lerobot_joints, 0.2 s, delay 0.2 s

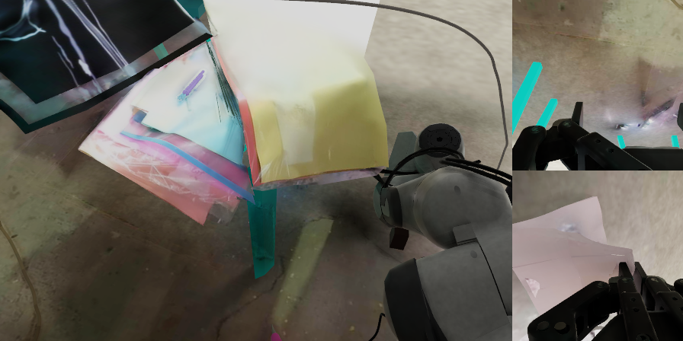R joints -142 -52 146 -91 10 165 112, 815 -191 99, 56 -20 -80, 80 -10 59, 8. L joints 4 -37 42 -136 4 129 42, 352 654 398, 50 1 -87, 0 100 2, 87. Camera -31 0 870, 68 22 -70, 32 -95 0
{"right_j1.pos": -141.8, "right_j2.pos": -52.2, "right_j3.pos": 146.4, "right_j4.pos": -90.6, "right_j5.pos": 10.1, "right_j6.pos": 165.4, "right_j7.pos": 112.0, "right_grip.pos": 9, "left_j1.pos": 3.9, "left_j2.pos": -37.1, "left_j3.pos": 42.2, "left_j4.pos": -135.7, "left_j5.pos": 3.7, "left_j6.pos": 129.0, "left_j7.pos": 42.3, "left_grip.pos": 99}

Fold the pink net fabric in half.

{"right_j1.pos": -141.8, "right_j2.pos": -52.2, "right_j3.pos": 146.4, "right_j4.pos": -90.6, "right_j5.pos": 10.2, "right_j6.pos": 165.4, "right_j7.pos": 111.6, "right_grip.pos": 5, "left_j1.pos": 3.9, "left_j2.pos": -37.1, "left_j3.pos": 42.2, "left_j4.pos": -135.7, "left_j5.pos": 3.7, "left_j6.pos": 129.0, "left_j7.pos": 42.3, "left_grip.pos": 99}
